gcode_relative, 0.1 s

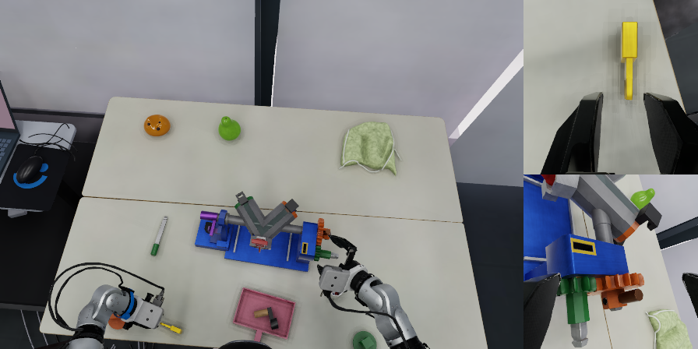R 308 -158 217, 67 59 -44, 67 -23 71, 81. L 155 256 52, -12 -49 -86, -96 29 -3, 27. Camera 39 -18 1109, 47 3 -88, 6 -100 0

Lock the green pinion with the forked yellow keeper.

T1 G91 G1 X-0.5 Y0.7 Z-0.4 A0.0 B0.0 C0.5 S81.8
T2 G91 G1 X0.4 Y-0.3 Z0.6 A-0.1 B-0.2 C0.1 S25.4
